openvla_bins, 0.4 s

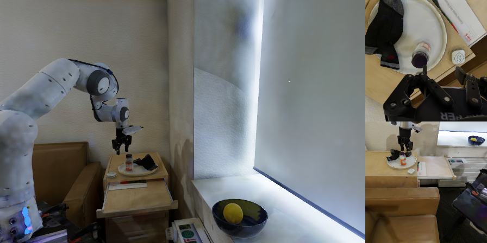R -386 196 1424, -5 97 24, -56 17 -81, 65. Camera 644, 2 -99 -13

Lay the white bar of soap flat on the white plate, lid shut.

103 140 113 119 98 118 206
